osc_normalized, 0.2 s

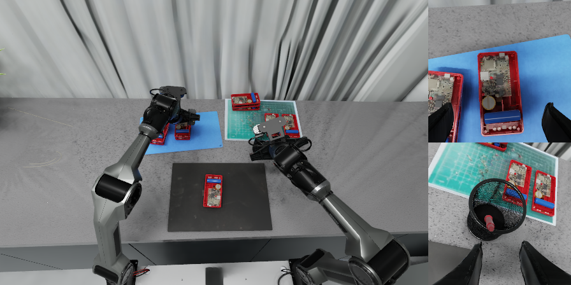R 338 -192 168, 70 -9 -71, 19 -93 30, 31. L 492 129 116, 59 -6 -81, -10 -100 1, 80. Camera -95 18 821, 56 -2 -83, -1 -100 2

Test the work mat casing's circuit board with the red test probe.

[0.034, 0.021, -0.015, 0.063, 0.001, -0.038, 0.40, -0.001, 0.003, -0.001, 0.000, 0.000, 0.000, -0.61]
